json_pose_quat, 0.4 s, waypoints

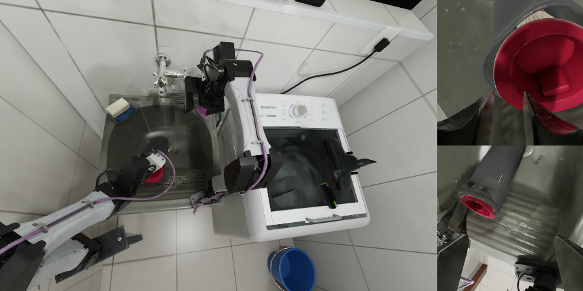R 274 -240 253, 43 26 -87, -14 -93 -34, 87. L 224 5 39, 62 -40 -68, -77 -46 -44, 29. Camera -50 -39 783, 29 -36 -89, -43 -88 22
{"right": {"position": [0.274, -0.240, 0.253], "rotation": [0.157, -0.960, 0.106, -0.204], "gripper": 0.087}, "left": {"position": [0.224, 0.005, 0.039], "rotation": [0.012, -0.753, 0.521, -0.402], "gripper": 0.029}}

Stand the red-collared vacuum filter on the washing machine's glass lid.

{"right": {"position": [0.275, -0.240, 0.254]}, "left": {"position": [0.231, 0.003, 0.039], "rotation": [0.018, -0.753, 0.519, -0.403]}}
